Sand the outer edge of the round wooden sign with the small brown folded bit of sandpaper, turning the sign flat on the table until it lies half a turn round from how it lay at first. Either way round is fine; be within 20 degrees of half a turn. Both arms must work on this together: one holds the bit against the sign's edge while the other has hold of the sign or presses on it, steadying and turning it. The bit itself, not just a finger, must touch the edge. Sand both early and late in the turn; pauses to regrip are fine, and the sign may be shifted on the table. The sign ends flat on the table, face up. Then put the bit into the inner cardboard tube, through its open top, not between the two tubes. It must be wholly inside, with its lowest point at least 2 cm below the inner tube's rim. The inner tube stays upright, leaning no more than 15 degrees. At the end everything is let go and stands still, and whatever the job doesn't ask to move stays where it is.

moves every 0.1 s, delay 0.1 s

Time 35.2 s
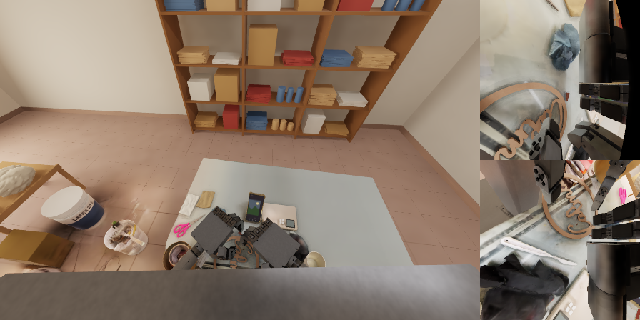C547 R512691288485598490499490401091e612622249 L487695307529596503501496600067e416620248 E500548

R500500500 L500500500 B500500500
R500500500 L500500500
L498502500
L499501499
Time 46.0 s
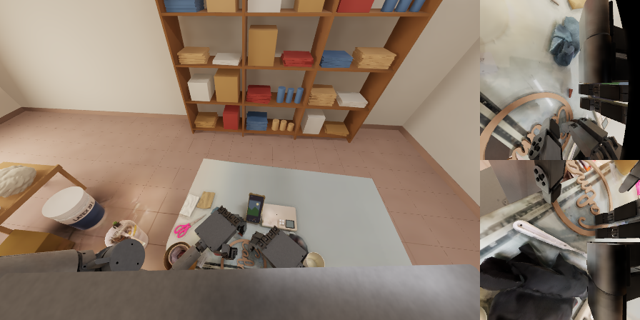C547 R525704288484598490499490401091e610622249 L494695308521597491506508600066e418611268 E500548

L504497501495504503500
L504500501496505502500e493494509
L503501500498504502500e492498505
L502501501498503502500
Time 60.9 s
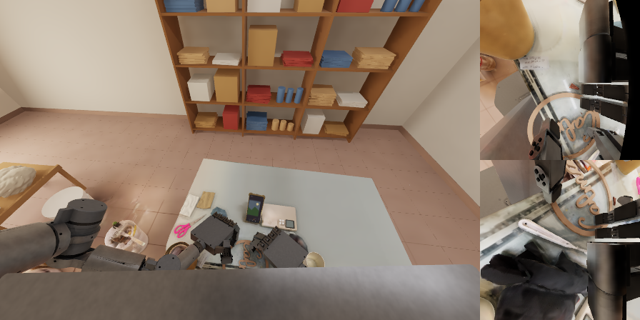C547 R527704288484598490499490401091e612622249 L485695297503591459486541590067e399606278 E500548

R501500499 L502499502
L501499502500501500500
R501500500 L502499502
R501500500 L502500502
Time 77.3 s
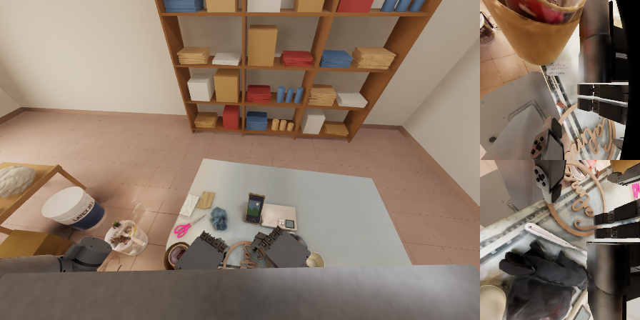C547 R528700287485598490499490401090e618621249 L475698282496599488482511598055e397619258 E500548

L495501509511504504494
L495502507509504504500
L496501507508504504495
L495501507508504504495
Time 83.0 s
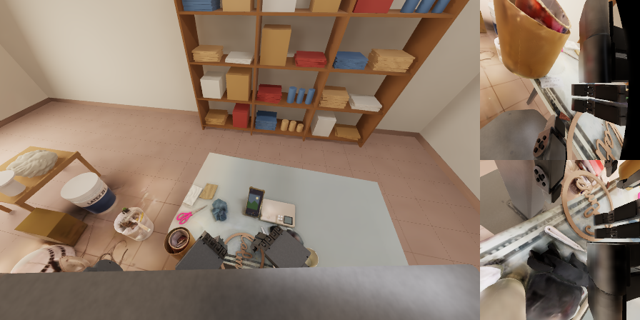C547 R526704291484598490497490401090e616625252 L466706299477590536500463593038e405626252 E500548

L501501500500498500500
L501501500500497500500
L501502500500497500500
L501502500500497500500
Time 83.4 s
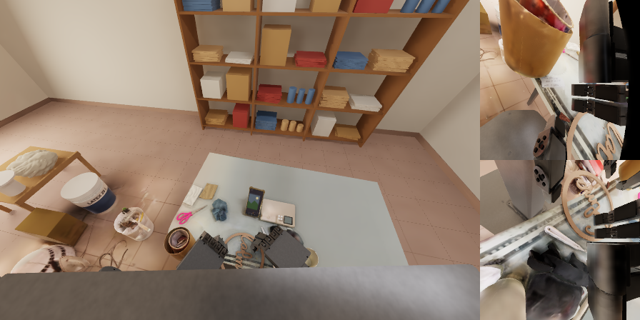C547 R526704291484598490497490401090e616625252 L466706300476590535497463593038e410625249 E500548

L499501501501497500500
L501501500501497500500
L501501500500496500500
L500503500500496500500
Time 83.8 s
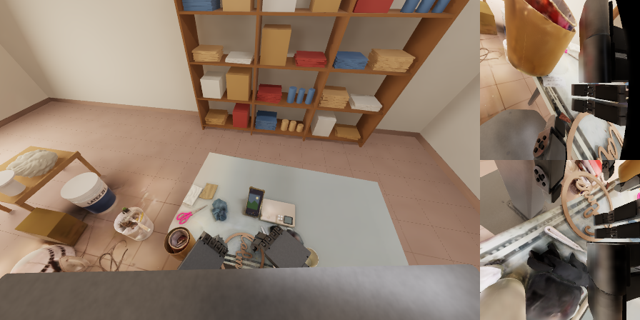C547 R525703291484598490497490401090e616625252 L467707300474591534493463593038e416624244 E500548

hold
L500503500
L500503500
L501502500
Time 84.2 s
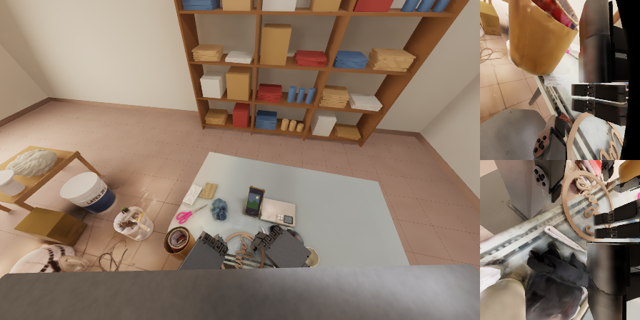C548 R528694285484598490499490401090e620616248 L468698293472590533489463592038e421615236 E500548

L501502500
hold
L500503500
L500502500
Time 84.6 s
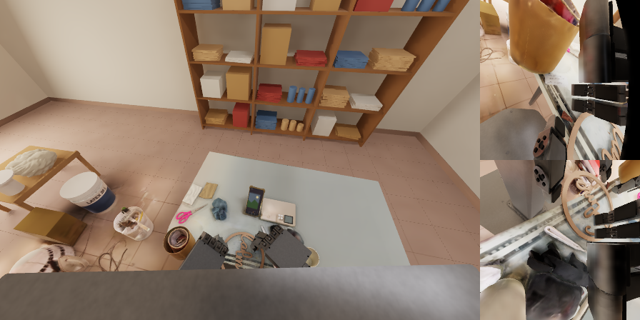C548 R528693285484598490499490401090e621616248 L468698293472590533489463592038e421615235 E500548

L501501500
L501502500
L501502500e499503506
L500502500e499502507
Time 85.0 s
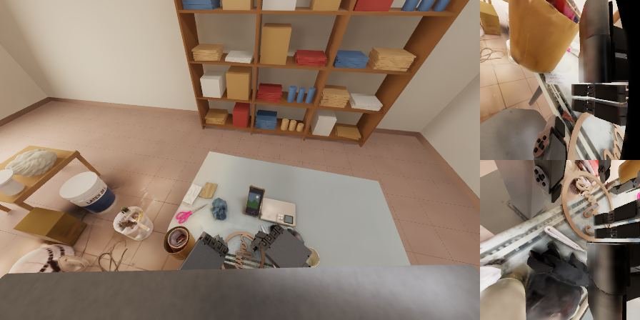C548 R528692285484598490499490401090e621616248 L469698293472590533489463592038e422615235 E500548

L501501501
L500500500
L500500500
hold
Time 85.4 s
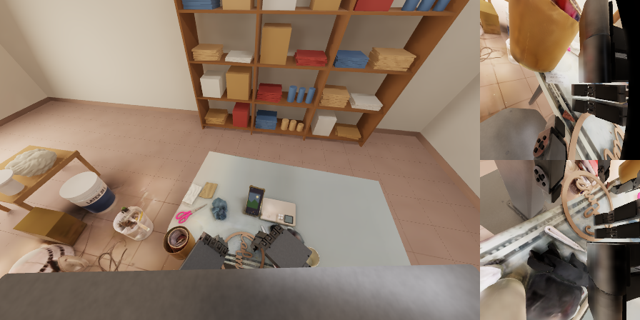C548 R528692285484598490499490401090e621616248 L468699293473590533489463592038e422616235 E500548

L501499500
hold
hold
Le497500508
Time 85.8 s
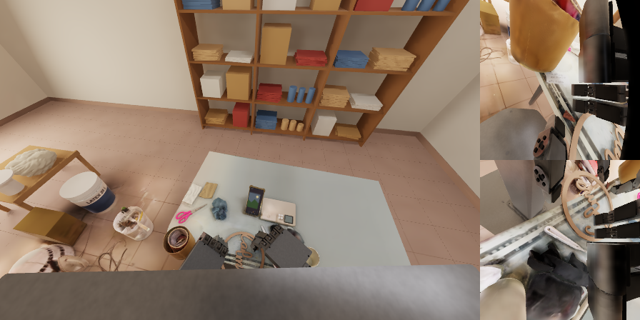C548 R528692285484598490499490401090e621616248 L468699293473590533489463592038e421616236 E500548

L500494500
L502489501e490496519
Re495496500 L499494503e497495502
L499498500
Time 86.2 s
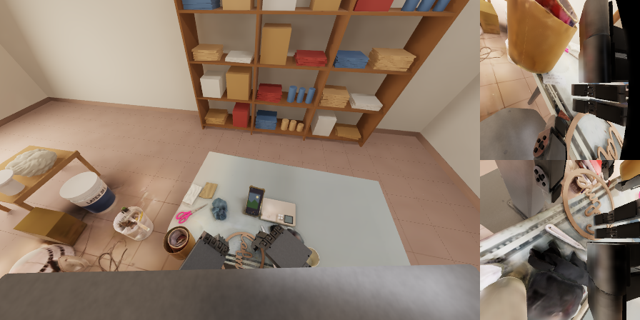C548 R528693286485598490498489401090e621616248 L469696293473590534489462592038e419616240 E500548

L500500499
L500500499
L502499499
L502499499
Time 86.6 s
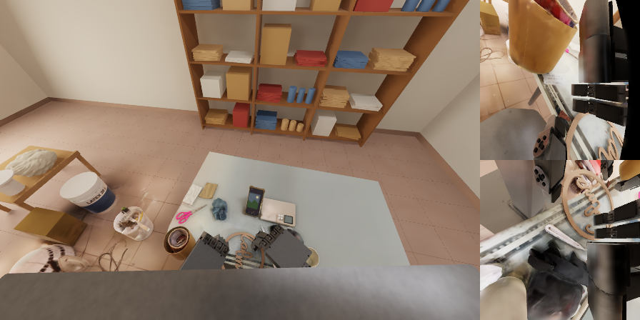C548 R528693285485598490499490401090e621616248 L470697293473590533489463592038e420616238 E500548

L502499500
L502499500
L502499500
hold
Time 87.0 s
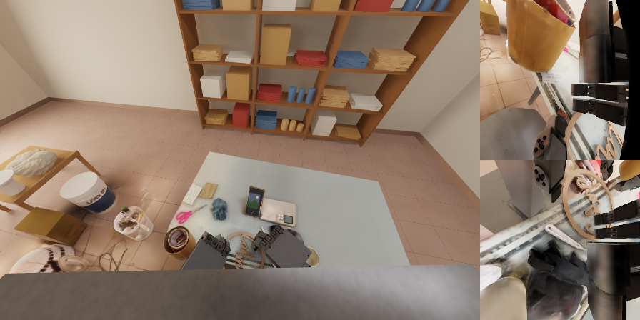C548 R528693285485598490499490401090e620616248 L471697293473590534489462592038e421615237 E500548

hold
hold
hold
hold
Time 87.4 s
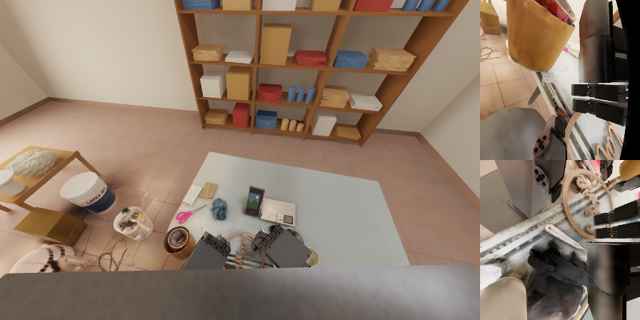C548 R528693285485598490499490401090e620616248 L471697293473590533489463592038e422615237 E500548

Re500502485
Re500500500
Re500500495
R500502496e500499501
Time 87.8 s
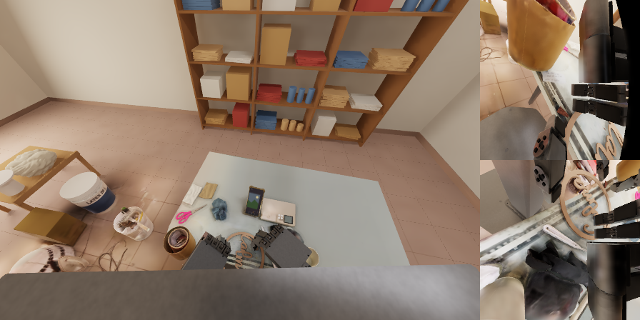C548 R528692286484598491499491400090e620616247 L471697293473590533489463592038e422615237 E500548

Re500500494
R499502495e499499502
Re499500495
Re500499503
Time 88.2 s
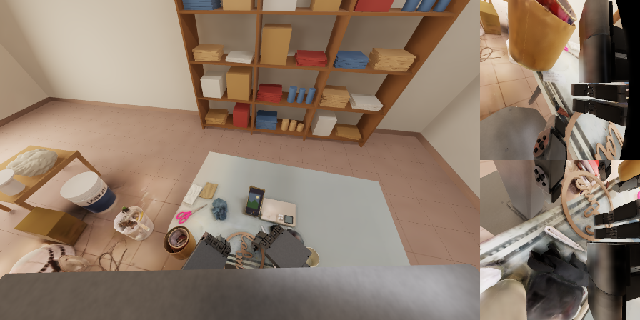C548 R528693286484598490499490401090e620616247 L471697293473590533489463592038e422615237 E500548

R501499501e500500496
Re500499504
R501498503e500500496
R500500498e500499503
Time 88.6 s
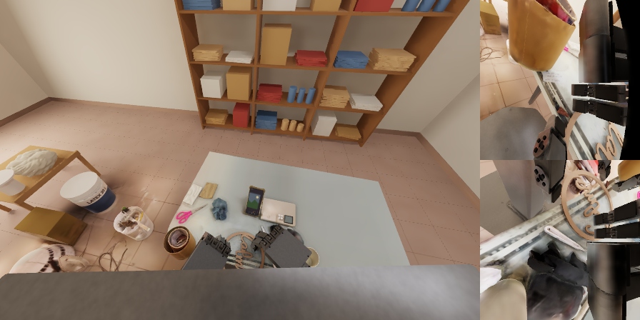C548 R528693286484598490498490401090e620616247 L471697293473590533489463592038e422615237 E500548

Re499500496
R499500498e499499504
R501498502e499500496
R500501497e499499504
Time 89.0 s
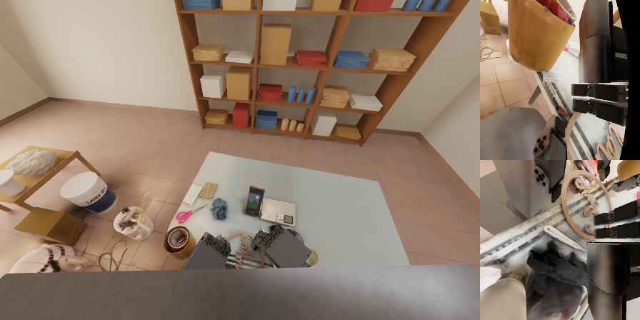C548 R528693286484598490498490401091e620616247 L471697293473590533489463592038e422615237 E500548

Re499500496
R499500498e499499504
Re499500496
R498501494e499499503
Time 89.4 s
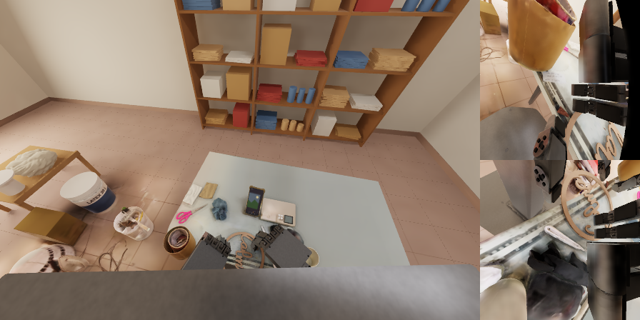C548 R528693286484598490499490401091e620616247 L471697293473590533489463592038e422615237 E500548

R502498504e499500497
R499501498e499499504
Re499500496
R499500498e499499504
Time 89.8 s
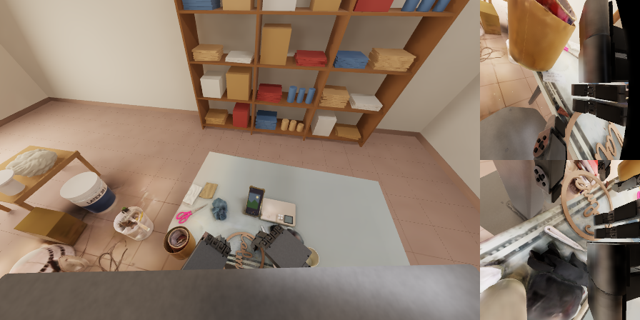C548 R528693286484598491499491400091e620616247 L471697293473590533489463592038e422615237 E500548

Re499500496
R500501497e499499503
Re499500496
Re499499503
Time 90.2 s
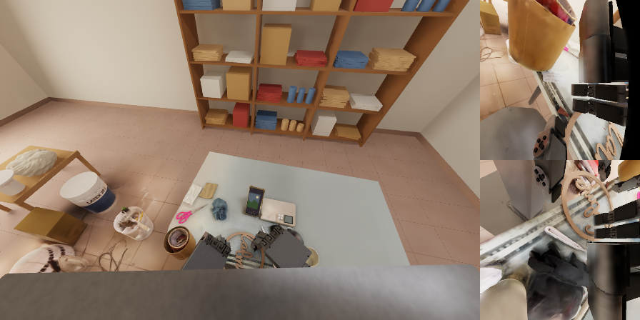C548 R528693286485598491499490400091e620616247 L471697293473590533489463592038e422615237 E500548

R501499502e499500496
Re499499504
Re499500496
R500501497e499499503
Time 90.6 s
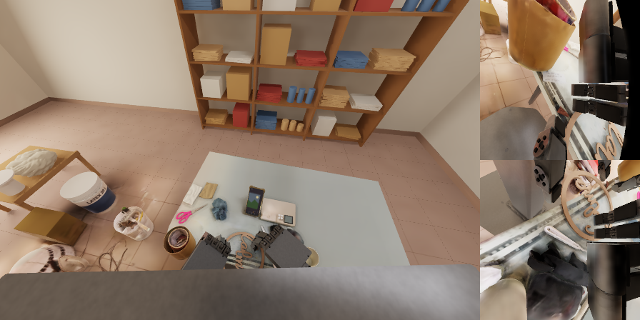C548 R528693286485598491499490400091e620616247 L471697293473590533489463592038e422615237 E500548

Re499500496
R499500497e499499504
Re499500497
Re499499504
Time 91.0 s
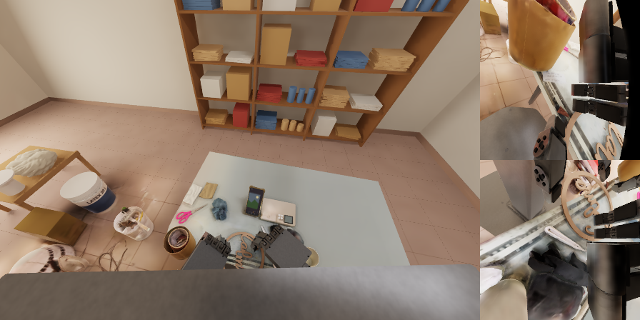C548 R528693286485598490499490400091e620616247 L471697293473590533489463592038e422615237 E500548

Re499500496
Re499499504
Re499500496
Re499499504
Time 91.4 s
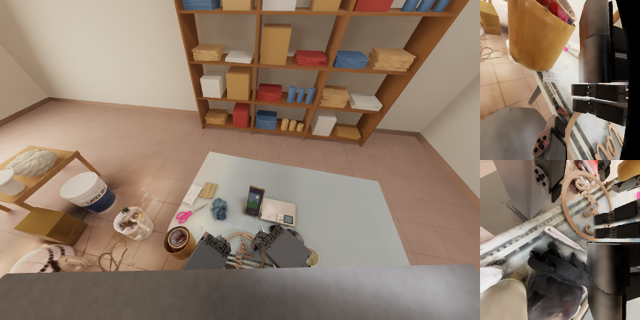C548 R528692286485598491500491400091e620616247 L471697293473590533489463592038e422615237 E500548

R501499502e499500496
Re499499504
Re499500496
R499502495e499499503
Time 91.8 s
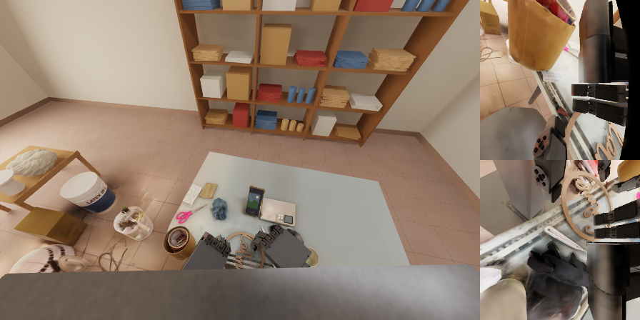C548 R528693286485598491500490400091e620616247 L471697293473590533489463592038e422615237 E500548

R502499502e499500496
R500501498e499499503
R501500502e499500497
Re499499504
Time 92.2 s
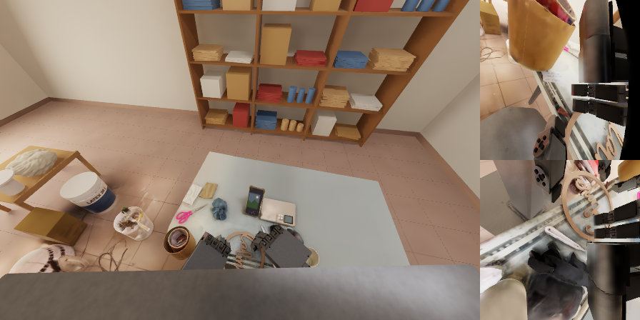C548 R528693286485598491500491400091e620616247 L471697293473590533489463592038e422615237 E500548

R502498502e500500496
R500501499e500499504
Re499500496
R500501497e500499503
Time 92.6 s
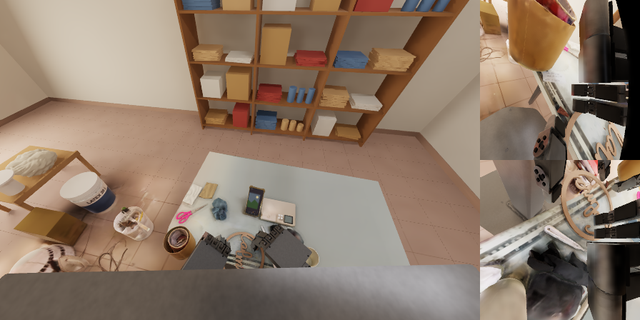C548 R528693286485598491499491400091e620616247 L471697293473590533489463592038e422615237 E500548

Re500500497
R500501498e499499504
Re499500496
R499500498e499499504
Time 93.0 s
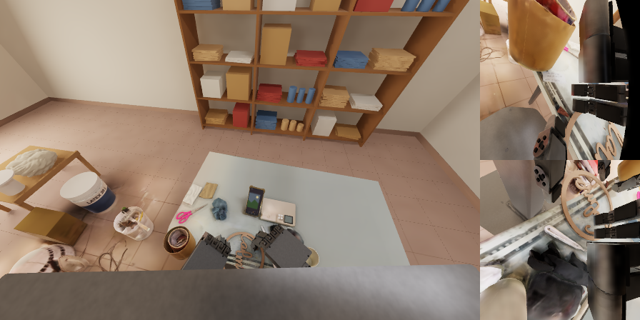C548 R528693286484598490499490401091e620616247 L471697293473590533489463592038e422615237 E500548

R502499502e499500496
R500501498e499499503
Re499500496
R499502496e499499503
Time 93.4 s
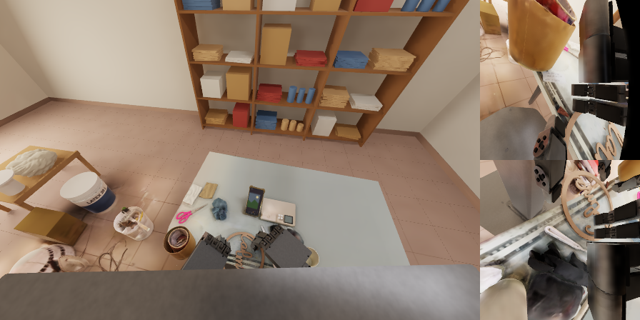C548 R528693286485598491500491400091e620616247 L471697293473590533489463592038e422615237 E500548

R501499502
hold
hold
hold
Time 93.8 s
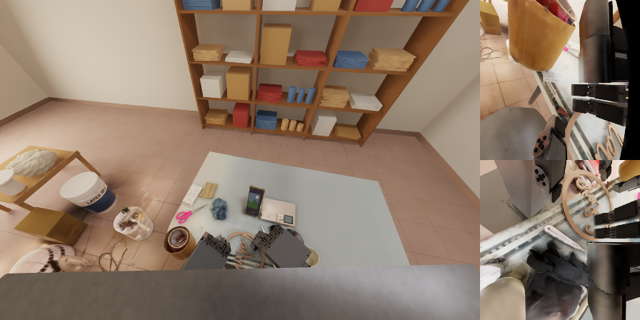C548 R528693286485598491499490400091e620616248 L471697293473590533489463592038e422615237 E500548

hold
hold
hold
hold
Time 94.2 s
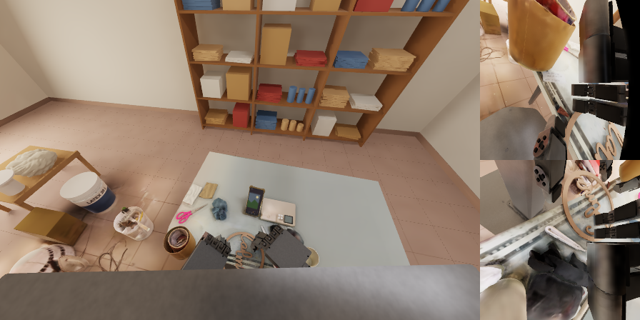C548 R528693285485598490499490401091e620616248 L471697293473590533489463592038e422615237 E500548

hold
L499501500
L500502500
L500502499
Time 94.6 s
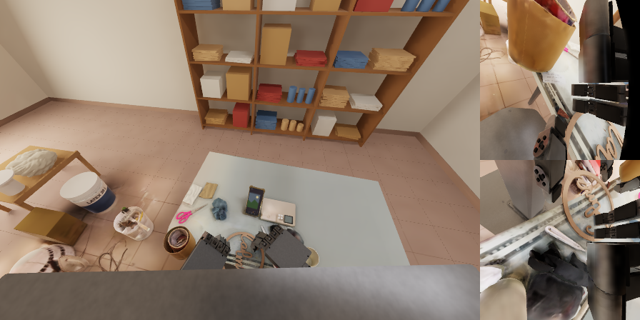C548 R528693285485598490499490401091e620616248 L470697293472590533489463592038e422615236 E500548

L501502499
L501502500
L500503500
L500502500
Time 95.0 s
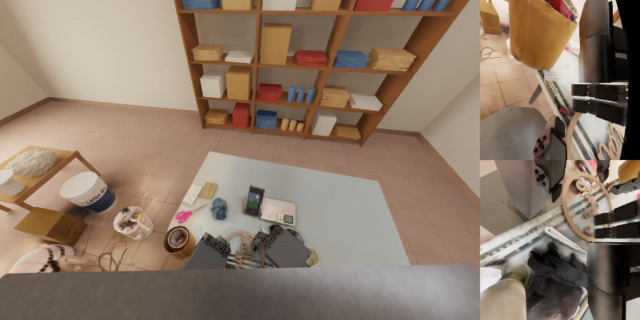C548 R528692285484598490499490401091e621616248 L471698292473590533489463592038e422615236 E500548

L500502500
L500503500
L501503500
L500504500
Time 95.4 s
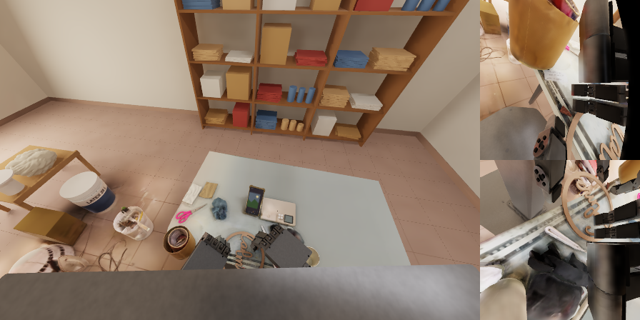C548 R528692285484598490499490401091e622616248 L471698292473590533489463592038e422616237 E500548

L500503500
L500502500
hold
hold
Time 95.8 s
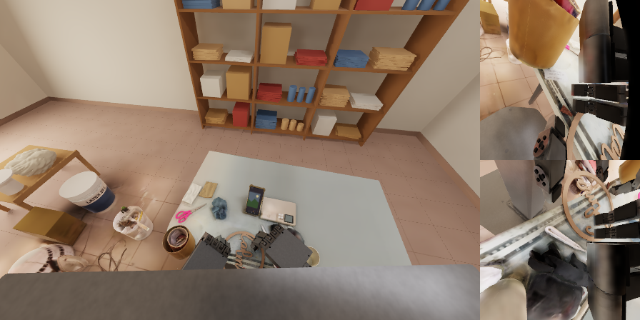C547 R525695287484598490498490401091e619620249 L468702295473590534490463592038e419620240 E500548

hold
L501501500500500500493
L501502500500500500493
L501503500500500500491
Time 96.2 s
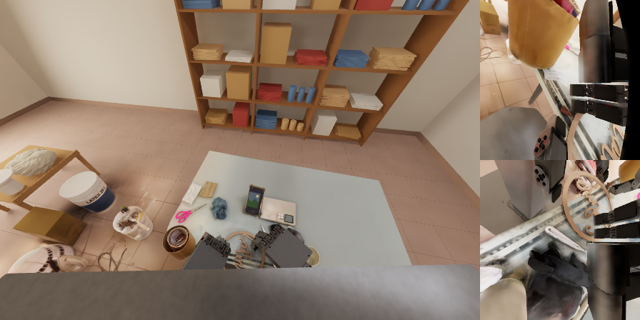C547 R525695287484598490498490401091e620620249 L468702295473590533490463592032e419620240 E500548

L501503500500500500492
L501502499
hold
hold
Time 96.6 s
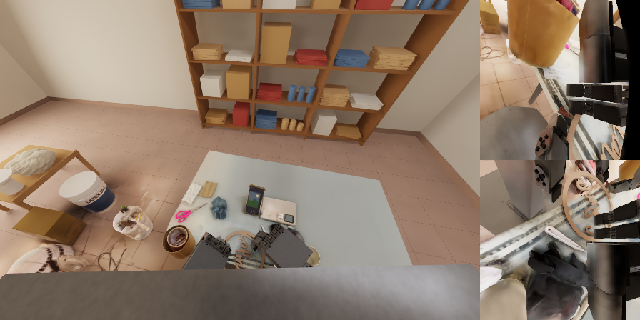C547 R525694287484598490498490401091e620619249 L469701295473590534490463592026e419620240 E500548

hold
hold
L500501499500500500504
L499501499
L498500499
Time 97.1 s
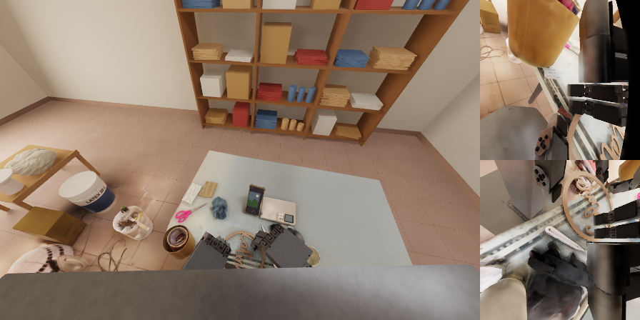C547 R525694287484598490498490401091e620619249 L469701295473590534490463592028e419620240 E500548

L497500500
L497501500e499501498
L497501500e500501497
L496501500
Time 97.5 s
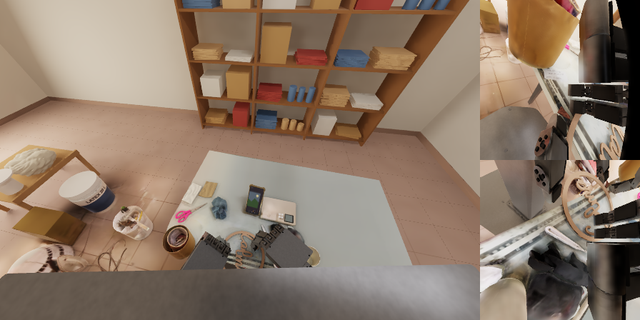C547 R525694287484598490498490401091e620619249 L468701294474590533490463592030e418620241 E500548

L498501500
L498501500
L497501500
L497501500
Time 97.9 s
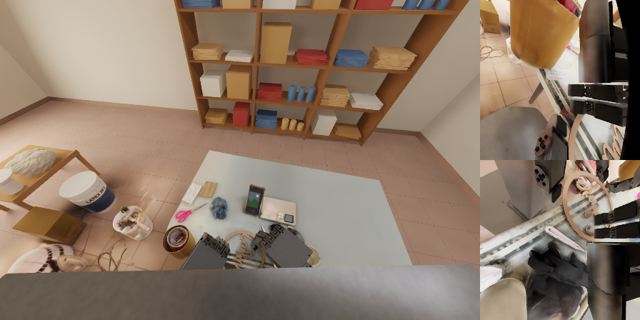C547 R525694287484598490498490401091e620619249 L468701294473591533490463592030e417620242 E500548

L498501500
L497501500
L498501500
hold
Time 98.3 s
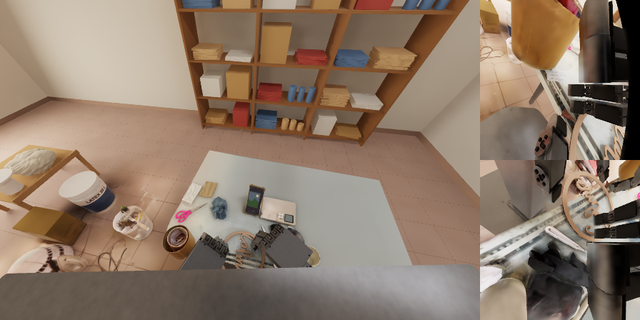C547 R525694287484598490498490401091e620619249 L467701295474591533490463592030e416620243 E500548

hold
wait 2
L499502500500500500493e503500494
L498502500500500500493e502500494
L497502500500499500491
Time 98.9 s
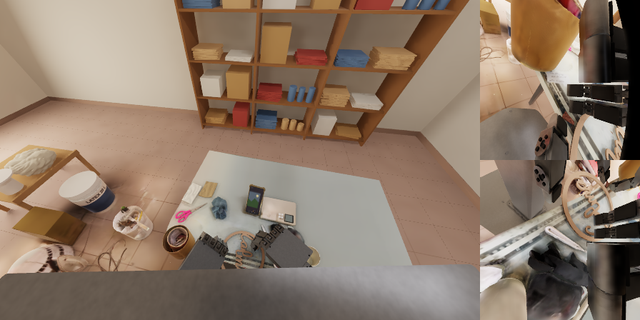C547 R525694287484598490498490401091e620619249 L466702295473590533490463592025e416620241 E500548

L499502500500500500493
L500502499500500500491
L500503499500500500492
L500502499
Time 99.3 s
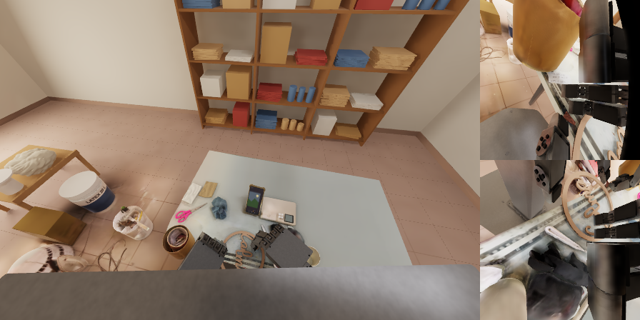C547 R525694287484598490498490401091e620619249 L465702295473590534489463592012e417620239 E500548

hold
hold
hold
hold
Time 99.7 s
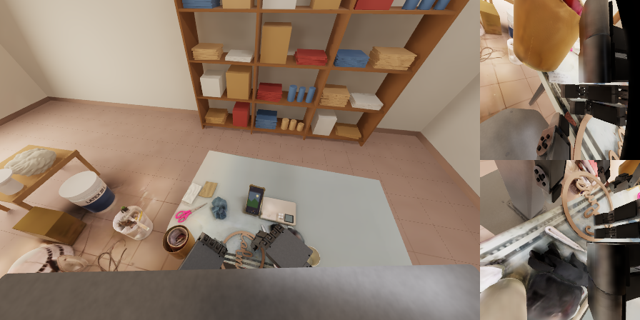C547 R525694287484598490498490401091e620619249 L465702295473590534490462592013e418620238 E500548

hold
L500500499
L500500498
L499500498
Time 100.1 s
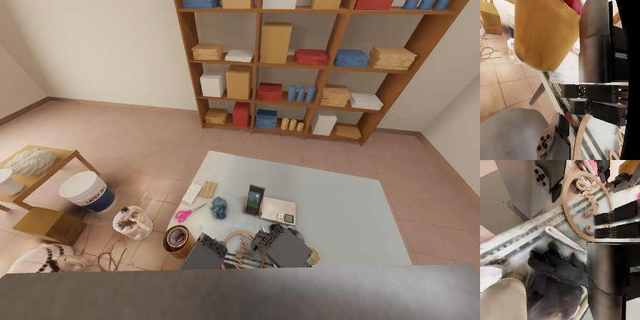C547 R525694287484598490498490401091e620619249 L466702294473590533489463592013e418620239 E500548

hold
L500501499499500503500
L500500499498500506500
hold
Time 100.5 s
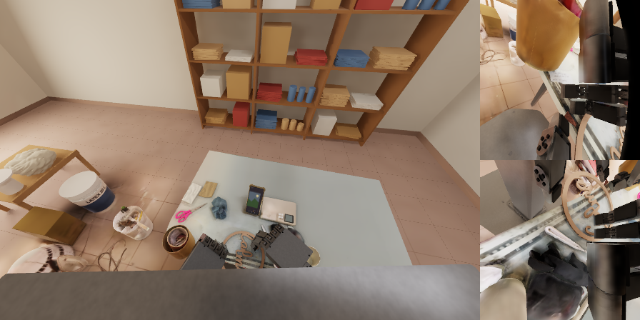C547 R525694287484598490498490401091e620619249 L466702293469589532492464593013e415620242 E500548

hold
hold
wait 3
R498501505500496501500
R495502511500492501500
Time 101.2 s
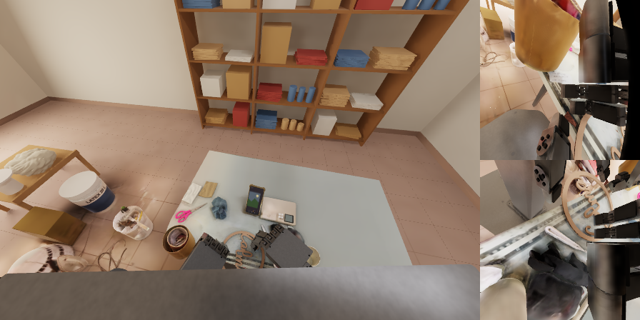C547 R525694287483598489501489401091e620619251 L466702294469589532492464593013e413620246 E500548

R495502514501491499500
R496501512501493499500
R496501513501493500500
R496502514500491500500
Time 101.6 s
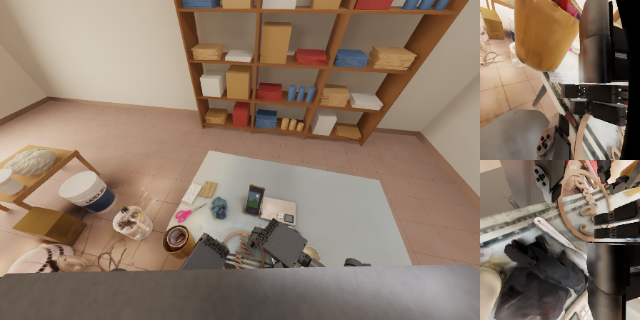C547 R523695292485598488511490401091e619617258 L466702294468589532492464593013e413620246 E500548

R495502513500491500500
R496501512501493500500
R496501510501493500500
R496502509501493500500
